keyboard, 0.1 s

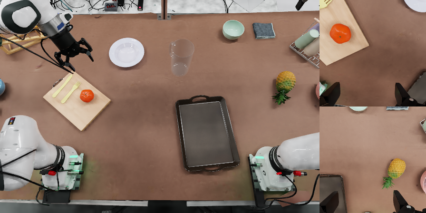R 560 549 607, -1 99 -10, 100 2 8, 89. L -354 727 477, 29 91 -30, 88 -14 45, 89. Camera 1026, -1 93 36, 100 2 0

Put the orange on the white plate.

L> a6 f13 s3 i2 e4 j1
